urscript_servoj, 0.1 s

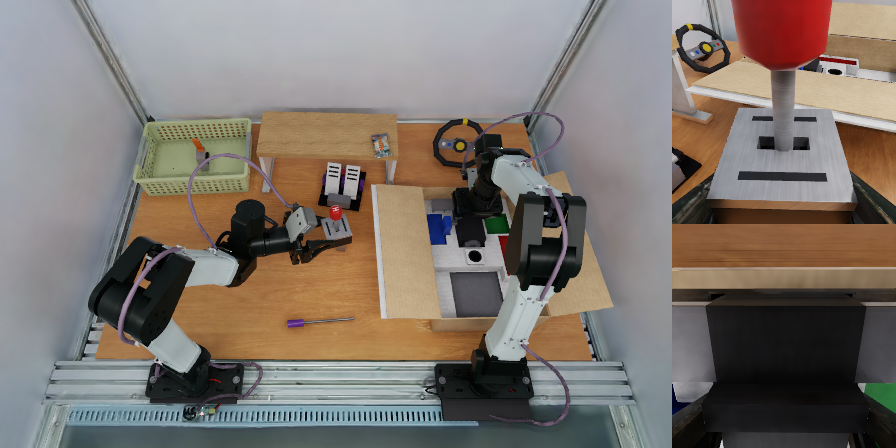R joints -3 112 82 -54 0 -4, 385 -324 56, 9 0 -100, 1 -100 0, 60. L joints -27 93 30 45 45 12, 289 26 143, 28 -94 -21, -96 -29 2, 56. Camera -167 3 961, 50 0 -86, 0 -100 0
servoj([-0.0508, 1.9564, 1.4286, -0.9445, 0.0003, -0.0616]) # right
rq_move(89) # right
servoj([-0.4641, 1.6179, 0.5310, 0.7804, 0.7900, 0.2056]) # left
rq_move(100) # left

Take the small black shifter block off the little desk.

servoj([-0.0495, 1.9665, 1.4345, -0.9490, -0.0080, -0.0582]) # right
rq_move(46) # right
rq_move(142) # left
